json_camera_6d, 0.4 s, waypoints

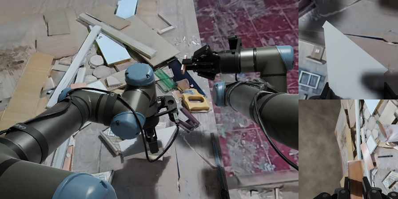R 125 -116 1036, -92 2 40, 30 68 67, 21. L 10 141 1027, 13 67 73, 20 70 -68, 72. Camera 990, 0 -64 -77
{"right": {"position": [0.125, -0.116, 1.036], "rotation": [0.255, -0.737, 0.626, 0.303, 0.676, 0.672], "gripper": 0.021}, "left": {"position": [0.010, 0.141, 1.027], "rotation": [0.971, -0.234, 0.038, 0.196, 0.703, -0.683], "gripper": 0.072}}

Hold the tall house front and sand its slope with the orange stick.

{"right": {"position": [0.125, -0.116, 1.035], "rotation": [0.256, -0.737, 0.625, 0.303, 0.675, 0.672], "gripper": 0.000}, "left": {"position": [0.015, 0.258, 0.986], "rotation": [0.992, -0.128, 0.020, 0.111, 0.759, -0.641], "gripper": 0.033}}
